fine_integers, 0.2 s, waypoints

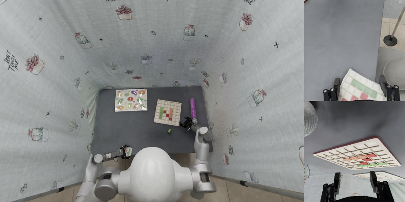R 380 -250 92, 55 38 -75, -66 74 -12, 52. L 166 201 13, 22 -79 -57, -97 -25 -1, 71. Camera 80 5 1294, 37 -1 -93, -4 -100 -1
37953,-25004,9166,-9152,22424,1951,5206,16635,20068,1316,18746,-14576,9955,7060

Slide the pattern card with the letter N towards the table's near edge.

37867,-24989,9157,-9171,22420,1951,5176,16324,20941,931,18800,-14591,9786,7060
